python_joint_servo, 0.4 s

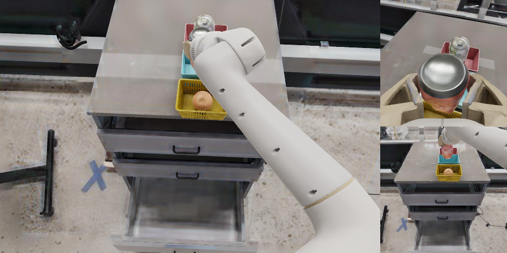R joints 10 16 25 66 -28 50 24, 739 -39 1050, 79 18 -59, 25 -97 3, 68. Camera 144 -20 1627, 51 1 -86, 2 -100 0
arm.servo_j([0.168, 0.280, 0.439, 1.150, -0.483, 0.871, 0.416])
arm.gripper.move(0.068)

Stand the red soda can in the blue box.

arm.servo_j([0.126, 0.439, 0.450, 1.089, -0.526, 0.775, 0.424])
arm.gripper.move(0.057)
